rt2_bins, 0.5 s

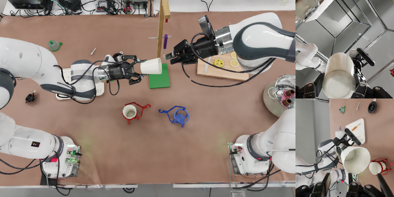R 302 -65 445, -1 85 -52, 1 -52 -85, 34. L 321 40 351, -3 -96 29, 72 18 67, 55. Camera -92 24 1045, 36 1 -93, 0 -100 -1

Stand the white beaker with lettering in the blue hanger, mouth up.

0 128 128 128 128 128 128 153 115 125 133 113 127 129 209
